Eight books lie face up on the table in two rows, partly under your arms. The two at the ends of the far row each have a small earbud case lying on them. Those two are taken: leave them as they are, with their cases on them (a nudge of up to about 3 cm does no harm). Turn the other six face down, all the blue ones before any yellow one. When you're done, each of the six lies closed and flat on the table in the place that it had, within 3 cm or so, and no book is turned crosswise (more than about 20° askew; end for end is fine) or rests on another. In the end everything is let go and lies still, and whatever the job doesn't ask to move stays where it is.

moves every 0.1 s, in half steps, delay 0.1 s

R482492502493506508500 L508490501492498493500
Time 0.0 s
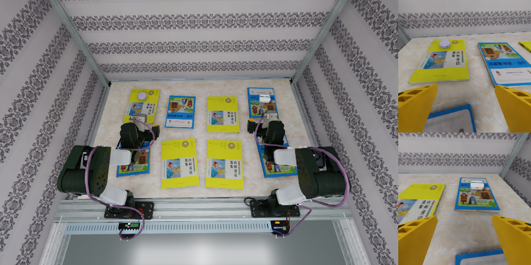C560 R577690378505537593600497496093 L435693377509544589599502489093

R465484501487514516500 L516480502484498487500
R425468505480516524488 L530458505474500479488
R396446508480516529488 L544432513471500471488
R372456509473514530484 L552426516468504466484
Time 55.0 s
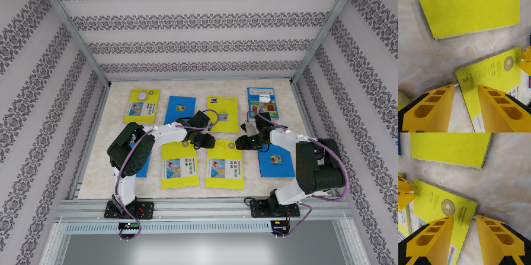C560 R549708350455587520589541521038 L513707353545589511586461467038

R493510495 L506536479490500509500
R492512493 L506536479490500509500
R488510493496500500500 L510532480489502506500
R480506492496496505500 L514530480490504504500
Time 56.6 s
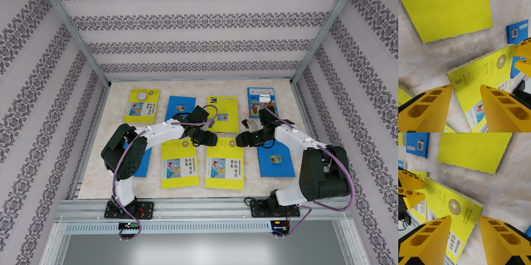C560 R547694349446582517583549527047 L515694351554584507579452462047

R449408493510478540500 L573362490515528452500
R446422489509480538500 L572380488513528456500
R446430489509480536500 L572390488513528458500
R444434489508482535500 L570392487513526458500
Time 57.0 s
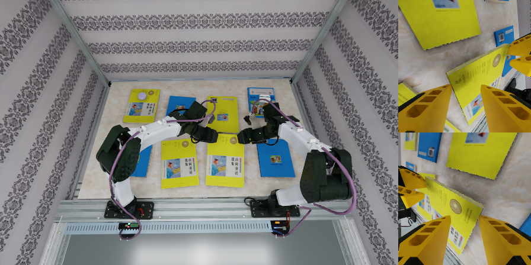C560 R548690350444581517581550529047 L515690352556582507577450460047

R446434489508482535500 L572392488514526458500
R446434489508482535500 L572394488514526458500
R446434489508482535500 L572394488514526458500
R446434489508482535500 L572392488514526458500
R446416479505480536500 L568376480510526459500
R446400468500480537500 L564360474507526460500
R446362462498478538507 L563328465507528460507
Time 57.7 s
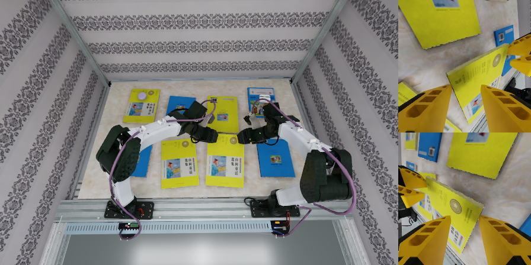C560 R548689349444581516581551529047 L515689351556583506577450461047

R446332457499478540507 L559302459507528460507
R448308458501478541509 L559278455507526460509
R450300452501480541505 L557272447507528462505
R449316460502480539506 L564300452505526465506
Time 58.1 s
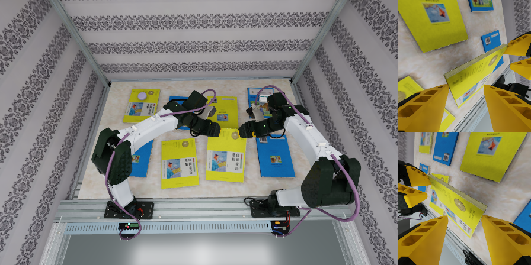C560 R547669349441579515579553532060 L516669352559581507575448459060

R451338467500480539500 L568332454506526468500
R450360474516478534500 L568336465527524465500
R453374483533478530500 L567334477546522460500
R450404495565478526500 L571354485575518457500
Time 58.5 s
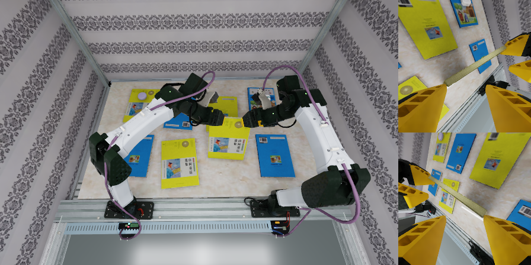C560 R547652350440577520578551536064 L517653353560579513575450456064

R449416503595476521500 L577354490603518451500
R449424497616476518500 L574358482619516448500
R451426500623476515500 L571360483625516446500
R452440490620476513500 L567376473618516446500
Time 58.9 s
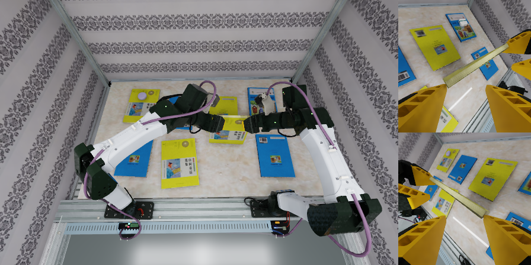C560 R547650348440568543578536551064 L517651350560571536574467442064

R455446478616476512500 L561386460613516448500
R458464455578476514500 L557406439579518454500
R460474439545478516500 L554416424547520458500
R464482412509482514500 L545432404512516464500
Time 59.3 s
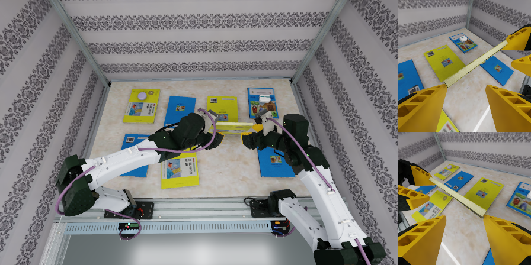C560 R547655341442549565578513561064 L517656343562553558572490432064

R468500384480486513500 L536454381488514470500
R477522373464496514500 L536464360475512466500
R486544372454506514500 L537478351464512466500
R481558374455512521500 L540504344458512464500
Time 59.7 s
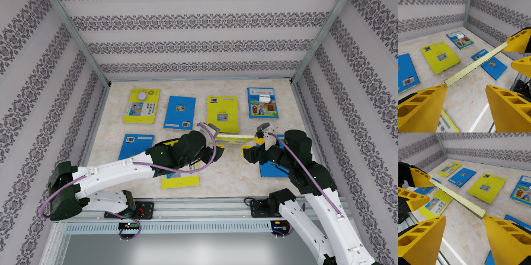C560 R546658325443553563580519556064 L517658327562555555573484434064

R474568380455518527500 L542524340453512462500
R460580383450504528500 L556542348446520462500
R449582396444494527500 L572550356440528461500
R445564422444488532495 L581534388438528456495
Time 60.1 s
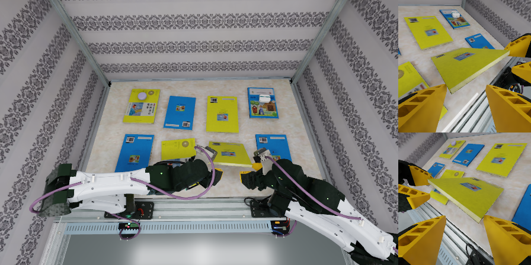C560 R543675304442567547579532553064 L514674309560566544575473440064

R439544437447482535495 L587518410439528452495
R436526472459484539489 L586504440443522449489
R431516496469480539491 L584500462448516451491
R433516517477486536484 L586492485453506460484
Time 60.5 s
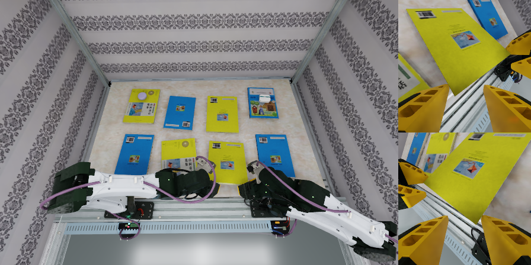C560 R545692298447580528583543536052 L513693301559577524575459448052

R435516528484488530488 L587484498461498469488
R439504534495494528491 L588472500471498469491
R441494541503500525500 L594460503480498468500
R443486540509500525500 L593454505487498469500
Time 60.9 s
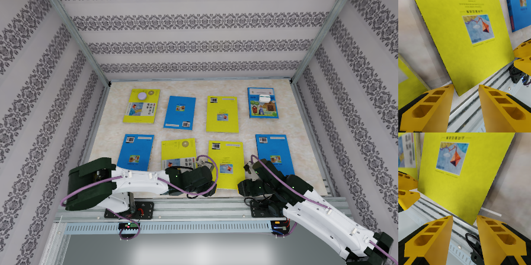C560 R546703298453587516587543524039 L512703301551585515581458459039

R443484540510500523500 L590452506490498470500
R445480536512498524500 L590446508493500469500
R446476534514498525500 L588446507494502467500
R446472532515496527500 L588444507497502464500
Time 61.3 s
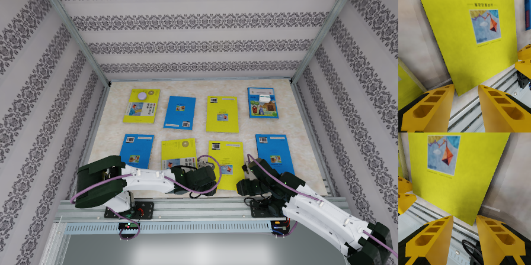C560 R546707298458590512590539519039 L512707301546588513585461464039

R446470532517496528500 L587442504498504462500
R447468531517494528500 L587442504498504462500
R447468531517494528500 L586442506498504462500
R447468531519494529500 L586442506498504462500
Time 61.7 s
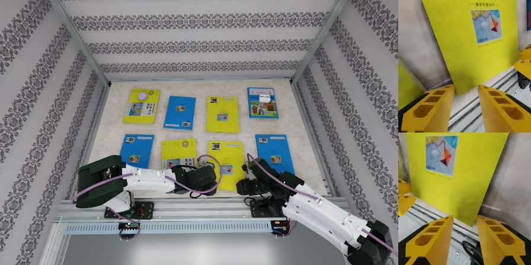C560 R546708298458590512590539518039 L512707302546588513585461465039

R447468531519494529500 L587442504498504462500
R447468531519494529500 L587442504498506462500
R447468531519494529500 L587442504498504462500
R468480515512492520500 L555458502498504473500
R489492500506490513500 L524472499497502481500
R506498496502490505500 L496488500496502494500
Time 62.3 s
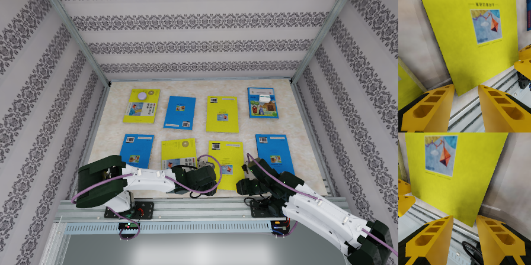C560 R546708298459590512590539518039 L512707302546588513585461465039

R524506488499492497500 L468504498496502505500
R521484495499492497500 L474482505
R516462502499490497500 L481460514499504504500
R510436517497492501500 L481438527500506506500
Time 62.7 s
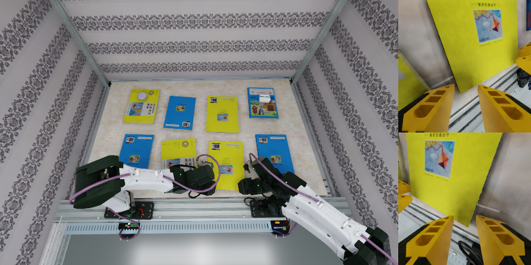C560 R549707299459590513590539519038 L510706302545588512585461466038

R504414534499494504500 L484418535499508504500
R483410558504498506500 L475408542499508502500
R462412573508498507500 L459410544497510501500
R427418585509496506500 L423420547496508505500
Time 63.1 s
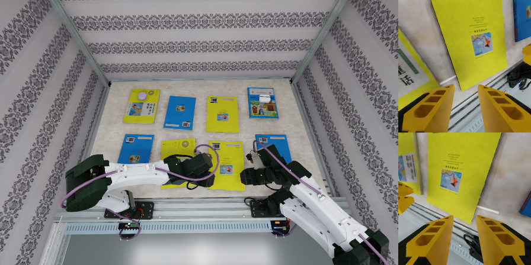C560 R548695308458589516590539518038 L508696309546588513585461466038

R401420598511498504500 L400422551494508504500
R376432608515494506500 L387432556496508500500
R370444616517496507500 L386442560496510499500
R364468627515494506500 L380472571496512499500
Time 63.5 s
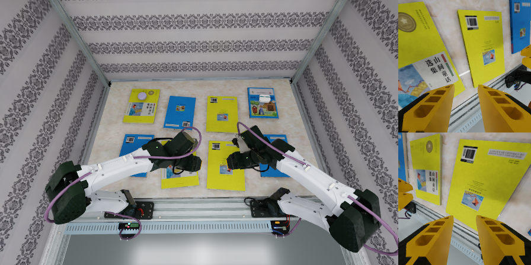C560 R532686321456589513589540523038 L493686322545588514587460470038

R354484634515492506500 L376494580494512498500
R354504634513490505500 L374506585495508496500
R357514626513488505500 L380512586495506496500
R383520604513488505500 L411516579502508494500
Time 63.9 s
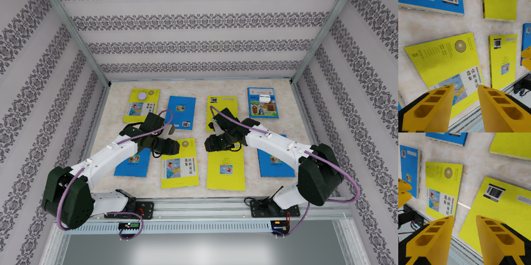C560 R510688341455589511587540529038 L470687339543589516589461479038

R407522583515490506500 L438516574509508493500
R432532557513490505500 L462534547507508492500
R442542548510492506500 L473550535506506491500
R460556531507494503500 L480554524505504493500
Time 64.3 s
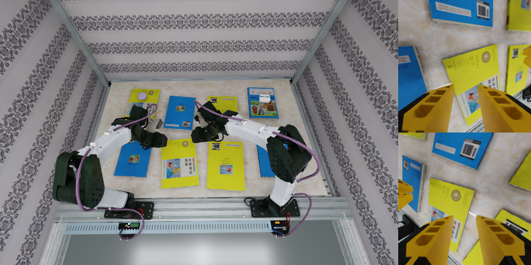C560 R496696354453587512585541534038 L456695350542589517590461482038

R471562519504494501500 L487560512500504494500
R483556506503496499500 L496548505500504494500
R493554497 L503538503500504494500
R497550490500496496500 L507528498500502494500
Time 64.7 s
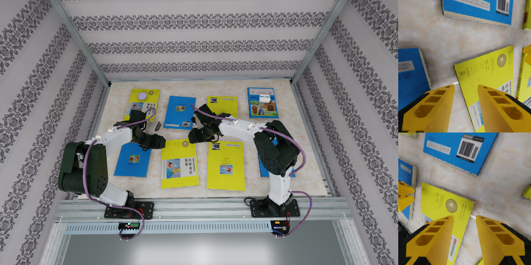C560 R493703356453587513584541534038 L454704351542589516590461482038

R499546491 L510526497498502493500
R501540492498498495500 L507524492496502494500
R504538489496498494500 L508522490493502495500
R514544480494498489500 L504524480491500496500
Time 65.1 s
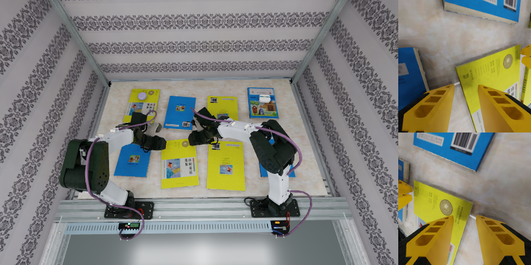C560 R493708355453588512585541534038 L454706351542589517590460482038

R521552474489498485500 L498530471485500500500
R525556469487500484500 L494532465482498502500
R531562465484500481500 L493534463481498503500
R531562465486500481500 L493532463481498503500
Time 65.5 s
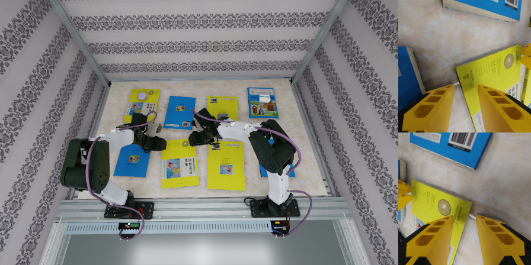C560 R494708355453588512585541534038 L454707351543589516590460482038

R531562465486500481500 L493532463481498503500
R531562465486500481500 L493532463481498503500
R531562465484500481500 L493532463481498503500
R532562463484500481500 L493532463481498503500
R532562463484500481500 L492532465481498503500
R532562463484500481500 L492532465481498503500
R531562465484500481500 L493532463481498503500
R516536472488500487500 L499530465485500500500
R499510480492500493500 L504526467490500498500
R495516479492500493500 L505526470489500500500
R493524480492500493500 L506526474489498500500
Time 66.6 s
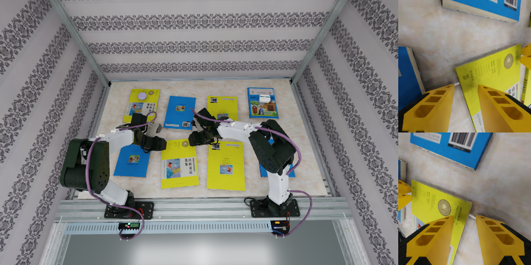C560 R493708355453588512585541534038 L454707351543589517590460482038

R491524484492500493500 L509524478487498501500
R492522488492502493500 L510524480488500502500
R489522489494502493500 L513522484488500502500
R488522487494500493500 L512520485488500502500
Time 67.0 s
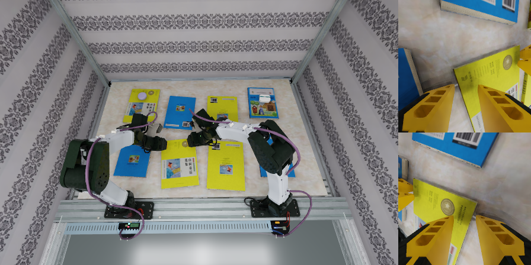C560 R492708354453587511584541534038 L455707351543588518590460482038

R485518488496498494500 L517518485489502500500
R481516488497498497500 L519516486490502498500
R472508489497496501500 L524512488491504494500
R461500489498492506500 L530506488493506491500
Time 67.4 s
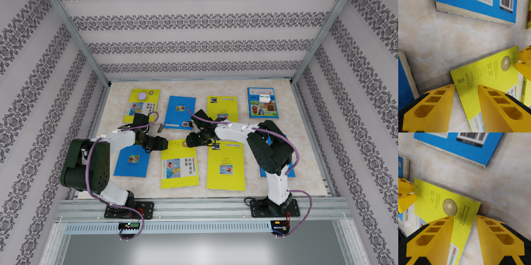C560 R490708354453588511585541535038 L456707351543588519590460482038

R446488489501490513500 L540498490495510485500
R431474490505486521500 L552490495498514482500
R428430486507480531500 L555462485498520473500
R425388483509472542500 L560434479499526465500
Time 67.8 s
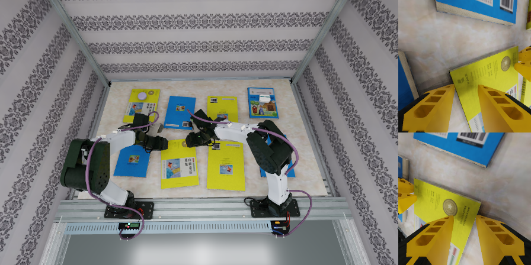C560 R490708354453588511585541534038 L456707351543588519590460482038

R428362482509470547500 L562406475500530457500
R429336483511466554500 L564378474501532449500
R429312489513466559508 L564354485509532445508
R430302492516466562508 L566344492512532442508
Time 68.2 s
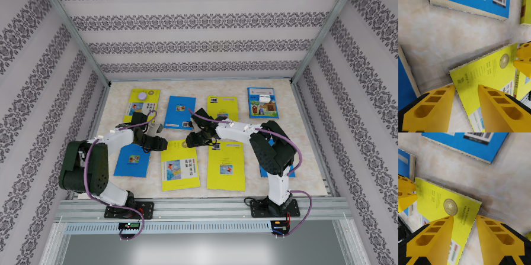C560 R490703352450586508582544537040 L457702349548587514587456479040

R431318496518468557506 L561362498514528449505
R433334495520470553500 L556380499514524454500
R431362490518472548500 L556406494512522459500
R432378486515474545500 L556420490509520461500
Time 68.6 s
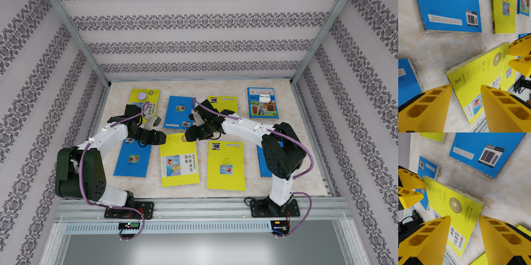C560 R490691353443582508577550541048 L458691351555582515583450474047

R432386486515474543500 L556428490508520462500
R432386488515476543500 L555430492508520462500
R432386488515476543500 L555430492508520462500
R431386490515476543500 L555430492508520464500
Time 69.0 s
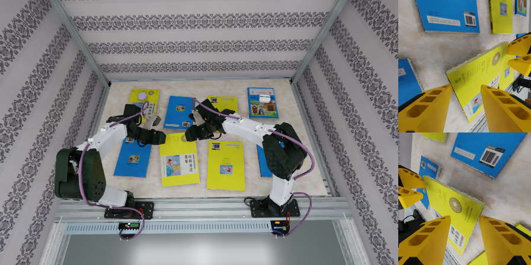C560 R490691353442581508576550541048 L458690351556582515582449473047

R431386490515476543500 L555430492510518465500
R431386490515476543500 L554432494510518465500
R431386490515476543500 L554432494510518465500
R431388490515476543500 L556432494510518465500
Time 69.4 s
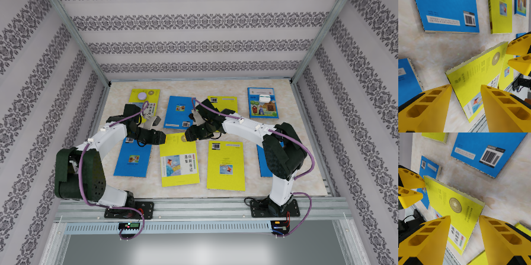C560 R490691353442581507576550541048 L458690350556582515582449473047

R436370483513476544500 L556414483506520464500
R438354478509478542500 L557396475502522462500
R443320469507480542506 L558358467501524460507
R446296462505482541506 L560330462499524459507
R448274458507482542509 L559308461502524458509
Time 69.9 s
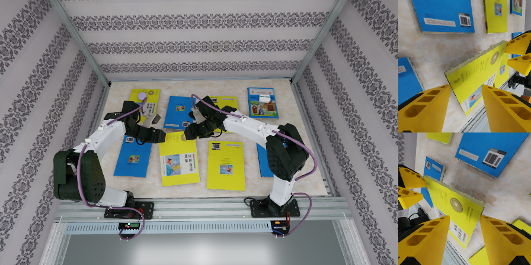C560 R490684352442581506576551541052 L458683350557581512581448472052

R451270450506482539506 L557304458499526459506
R449282454511482539506 L557320465499524459506
R449298456514482536500 L557338471498524461500
R445316470533484537500 L556360477515524463500
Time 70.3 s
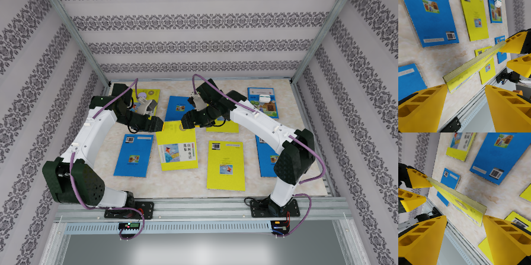C560 R489658353438577510574554541063 L460657351559579514578448466063

R439326485549486539500 L556374483533526466500
R435352491578488542500 L557402492564526469500
R432362497605488544500 L557414503596528476500
R436370492619488547500 L556420499617528477500
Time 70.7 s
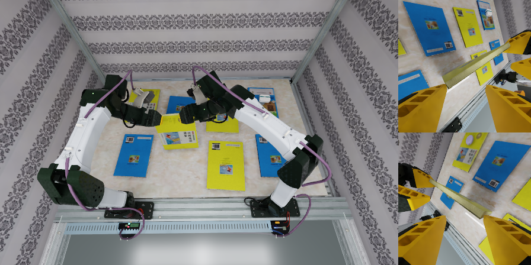C560 R489649353438575524574547548063 L460650352560577524578453458063

R438370488625490548500 L558422499624528480500
R443382480619492547500 L556432488621528481500
R449390467615492548500 L553438476616530484500
R452410447579490544500 L550456451582528483500
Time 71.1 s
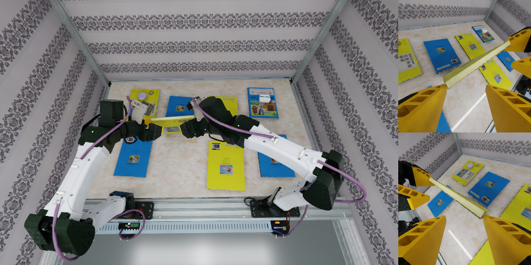C560 R490653348437556554573518566063 L460654348558558557578480441063

R456424433548488541500 L547466437548528482500
R462434412514490536500 L543480407510524485500
R469454389488492530500 L539500380482522484500
R467464371474492533500 L533516362467516485500
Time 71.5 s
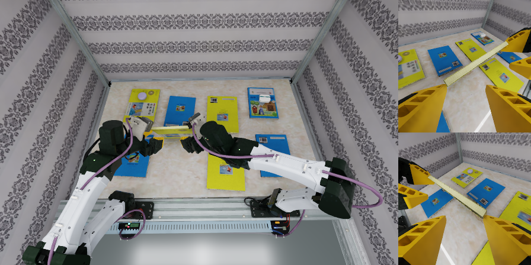C560 R490657338438550560574512567063 L460657338557552563578487439063

R467480360465492534500 L529534357459512484500
R464506352459492538500 L532558355454512482500
R458522350456492541500 L533576356452510479500
R443534361451486541500 L540582367451518476500
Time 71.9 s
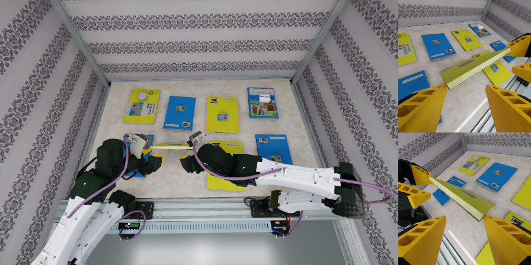C560 R490663319436557552573524564063 L460662321557558559580480443063

R429540375445480541500 L547584381448524475500
R425530408444480544495 L551570404447530470495
R420520430444480549495 L552558417449534467495
R421508456450484549489 L553540454460530465489
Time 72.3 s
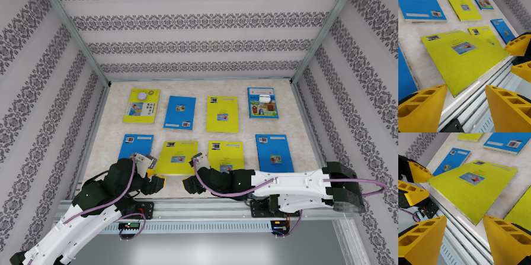C560 R492685302438571533574538556060 L461684305557573537579464449060

R423498478455490549491 L555526485469526464491
R415484497460498542485 L549524511474512473485
R411476512466506536489 L545526528482500480488
R412470515477508532491 L550514526492502482491
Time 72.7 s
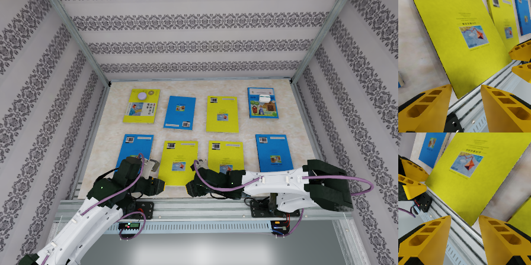C560 R493700300443580518578545543042 L459699303552583520583456466042

R409460518486508531500 L552498525499502480500
R411452518492506531500 L553490523504502480500
R413450519495506530500 L553488523504502480500
R415444520498504532500 L553482519505506476500
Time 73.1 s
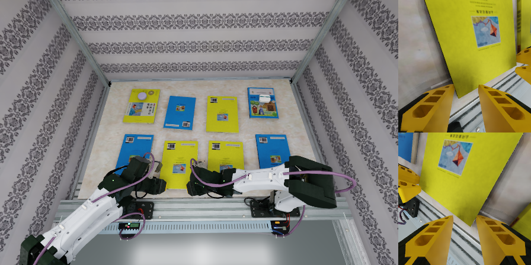C560 R493707300450585514583543535039 L459706303545588516587460473039

R416440521500502532500 L552478516505508476500
R416438521503502536500 L551472514507510472500
R416436521503500536500 L551470514508510473500
R416436521504500538500 L551470512508510473500
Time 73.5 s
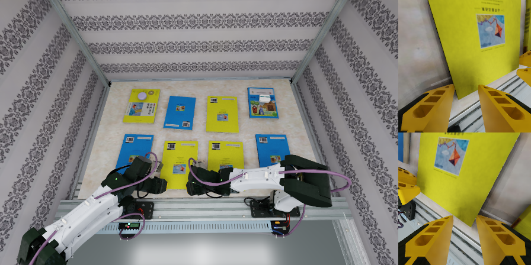C560 R493707300452587513585542533039 L459707304544588515588460475039

R416436521504500538500 L551470512508512473500
R417436519504500538500 L551470512508512473500
R416436521504500538500 L551470512508512473500
R416436521504500538500 L551470512508512473500
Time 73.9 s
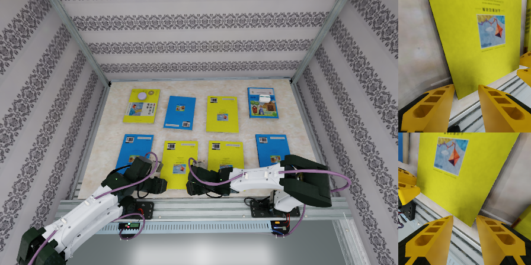C560 R493707300452587513585542533039 L459707304544589516589461475039

R417436519504498538500 L549470511509512471500
R417436519507498537500 L549470511509512471500
R415436518507498537500 L551470512509512471500
R448452516506500528500 L533482498503514477500
R481470514506502517500 L517492483496516483500
R509484514506502507500 L501496481495514491500
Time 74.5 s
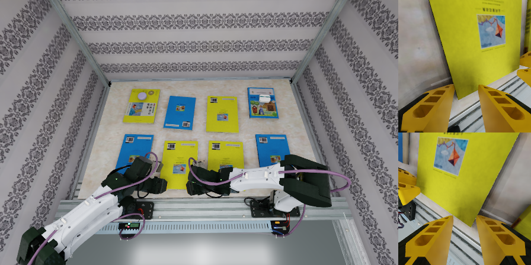C560 R493707300452587513585542532039 L459707304544589515589461475039

R535500514504504495500 L485500479494510498500
R528478522504500495500 L487480489494510498500
R517458528505498498500 L490462498494510500500
R518434537504498495500 L496436511494510498500
